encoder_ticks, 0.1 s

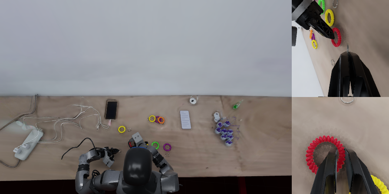R joints -34 -3 35 -6 36 63 -23, 270 55 19, 51 44 -74, 62 -78 -4, 10. L joints 8 56 14 1 33 -68 -32, 189 162 67, 34 -73 -59, -42 44 -79, 1. Camera -92 -14 1211, 52 2 -85, 6 -100 2
1657,2015,2452,1977,2461,2763,1787,10,2134,2681,2212,2056,2420,1269,1679,1

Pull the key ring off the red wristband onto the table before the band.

1662,2011,2472,2001,2444,2726,1797,0,2138,2583,2160,1927,2484,1390,1619,0
